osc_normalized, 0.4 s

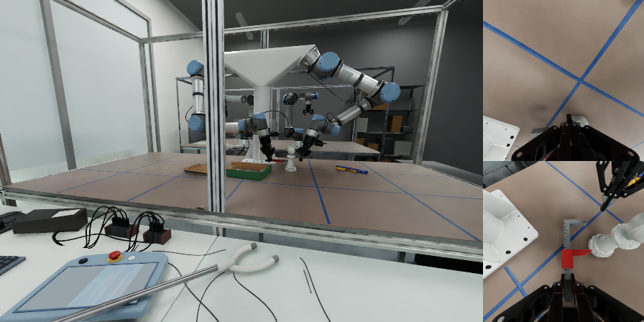R 270 111 74, -15 23 -96, 69 72 7, 16. L 207 323 65, 19 -33 -92, 87 48 0, 0. Camera 1688 256 341, -95 -23 -20, -24 97 0

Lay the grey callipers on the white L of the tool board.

[0.161, -0.045, 0.079, -0.081, -0.117, 0.522, 1.00, 0.000, 0.000, 0.000, 0.000, 0.000, 0.000, 1.00]
